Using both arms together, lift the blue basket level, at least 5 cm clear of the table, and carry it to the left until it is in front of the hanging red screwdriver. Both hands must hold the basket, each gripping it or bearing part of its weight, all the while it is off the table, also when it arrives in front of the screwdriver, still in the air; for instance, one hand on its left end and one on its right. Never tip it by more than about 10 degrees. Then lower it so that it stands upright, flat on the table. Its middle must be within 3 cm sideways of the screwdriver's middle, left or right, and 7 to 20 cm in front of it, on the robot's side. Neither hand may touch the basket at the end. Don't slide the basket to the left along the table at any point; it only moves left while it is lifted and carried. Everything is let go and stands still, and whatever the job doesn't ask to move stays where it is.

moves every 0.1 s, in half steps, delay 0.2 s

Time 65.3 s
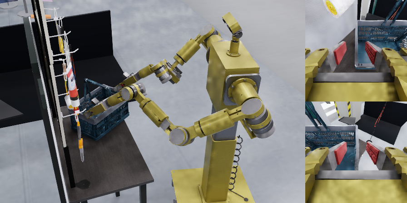C535 R448783691437565542556500583048e516762718 L414784627437564544556499583047e528755548 E500534

R491522509 L491524509
R491524509 L489524511
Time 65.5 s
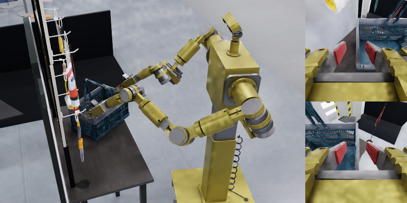C535 R447786692437565542556500583048e516764719 L413786627437564544556499583047e528755549 E500534

R493524509e510522503 L491522509
R493520509e512522499 L493520507
